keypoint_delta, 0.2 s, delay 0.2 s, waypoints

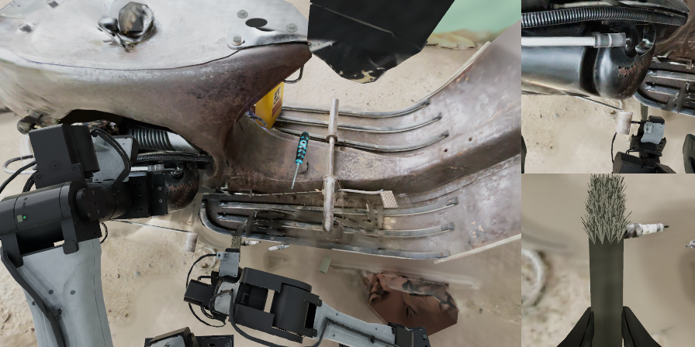R -97 970 187, 5 76 65, 100 -3 -4, 18. L -234 497 229, -3 86 50, 100 0 7, 98. Camera 1068, -1 88 48, 100 1 0

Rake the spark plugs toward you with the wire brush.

R498480499502497500466499505 L500500500500500500500499500
